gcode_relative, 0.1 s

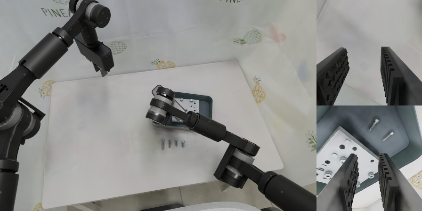R 537 -94 107, 33 -16 -93, 82 54 19, 19. L 659 159 259, 0 0 -100, -76 -65 0, 30. Camera 73 37 943, 50 -9 -86, -17 -99 0

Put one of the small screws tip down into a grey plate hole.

T1 G91 G1 X4.4 Y5.7 Z-1.2 A2.4 B3.2 C-6.7 S19.0
T2 G91 G1 X0.0 Y0.0 Z0.0 A0.0 B0.0 C0.0 S29.3
